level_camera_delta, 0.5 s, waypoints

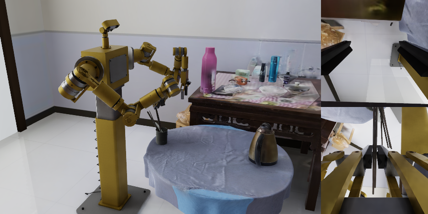R -27 658 1810, -18 68 71, -91 16 -39, 9. L 191 738 2237, 1 100 0, -33 0 -94, 91. Camera 920, 0 34 94, 100 0 0

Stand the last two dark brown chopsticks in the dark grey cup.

R514562489499501500491 L500500500500500500500
